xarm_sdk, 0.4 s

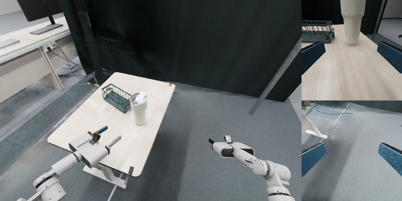R 523 -412 -21, 76 2 -65, 1 -100 -2, 94. L 486 199 112, 78 -58 -24, -59 -81 1, 94. Base. Camera 59 -1 745, 73 0 -68, 0 -100 0
right.set_servo_cartesian([523.2, -411.8, -20.6, -178.3, -49.2, -1.0])
right.set_gripper_position(850)
left.set_servo_cartesian([486.0, 199.2, 112.4, 178.3, -75.9, -34.7])
left.set_gripper_position(850)
base.move(0.0, 0.0, 0.0)

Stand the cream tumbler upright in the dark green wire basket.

right.set_servo_cartesian([523.2, -411.8, -20.6, -178.2, -49.2, -1.1])
left.set_servo_cartesian([486.0, 199.3, 112.3, 178.2, -75.9, -34.6])
base.move(20.1, -0.3, -1.6)
